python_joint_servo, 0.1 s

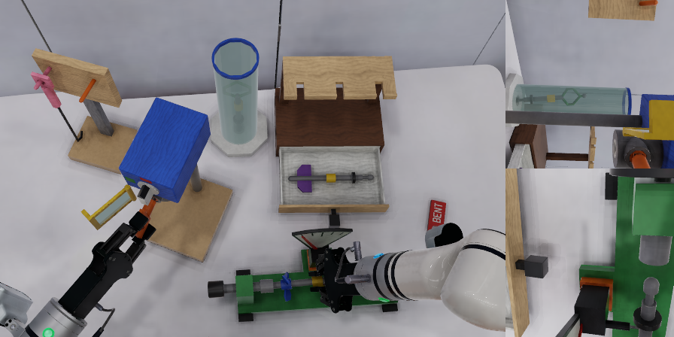R joints 24 97 59 105 48 -72 -41, 293 -82 83, 19 39 -90, -98 -1 -21, 16. L joints -15 -83 -10 -62 -54 -72 84, 362 164 203, 74 -67 3, 4 9 99, 32. Camera 133 33 914, 39 -4 -92, -9 -100 0
right.servo_j([0.416, 1.701, 1.036, 1.837, 0.840, -1.262, -0.719])
right.gripper.move(0.016)
left.servo_j([-0.270, -1.452, -0.171, -1.077, -0.944, -1.256, 1.470])
left.gripper.move(0.032)

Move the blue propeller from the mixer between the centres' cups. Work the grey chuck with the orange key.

right.servo_j([0.315, 1.671, 1.061, 1.779, 0.953, -1.117, -0.883])
right.gripper.move(0.000)
left.gripper.move(0.021)
